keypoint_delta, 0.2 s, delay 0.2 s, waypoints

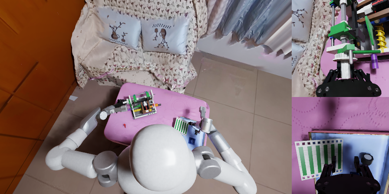R 360 1168 228, -3 98 21, 95 9 -29, 41. L -189 1125 409, 58 57 59, 22 58 -78, 19. Camera 1262, -1 93 37, 100 2 0

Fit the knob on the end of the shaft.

R527503485503507481509501470 L500500500496489515504511485
